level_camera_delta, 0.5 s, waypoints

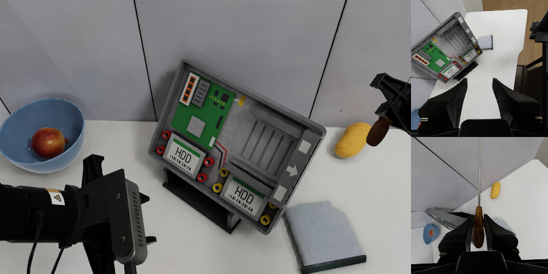R 290 459 394, -13 76 64, 79 47 -40, 20. L -96 474 220, 57 76 31, 23 22 -95, 51. Camera 774, -2 79 61, 100 2 0

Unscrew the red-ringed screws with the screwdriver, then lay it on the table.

R392396459507504552480 L500500500500500500501
